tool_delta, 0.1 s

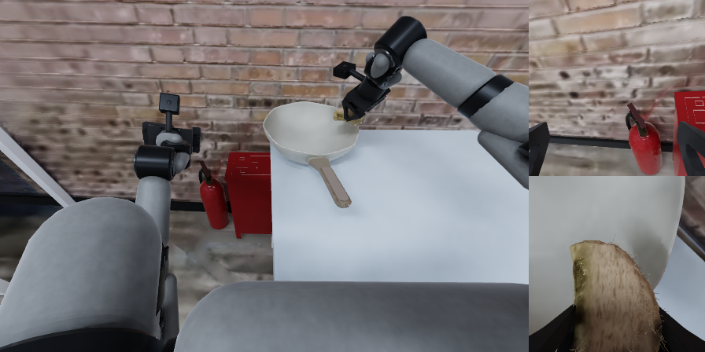R 261 324 573, -4 89 45, 77 -26 58, 49. L -247 355 519, -19 35 92, 97 21 12, 89. Base. Camera 478, 0 72 70, 100 0 0

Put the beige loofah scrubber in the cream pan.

R532470510502498488460 L500500500500500500500 B500500500
